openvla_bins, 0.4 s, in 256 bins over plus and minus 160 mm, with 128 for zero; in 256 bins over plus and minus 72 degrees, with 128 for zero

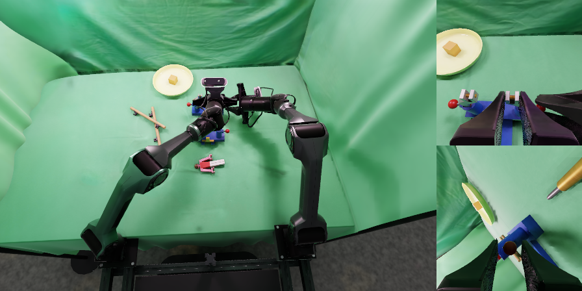R 43 -171 1008, -80 -9 59, 18 91 38, 29. L -15 -192 958, -5 -44 90, 100 -1 4, 19. Camera 883, 1 -46 -89

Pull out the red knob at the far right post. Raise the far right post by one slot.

123 129 127 128 128 128 76 129 128 128 128 129 128 15
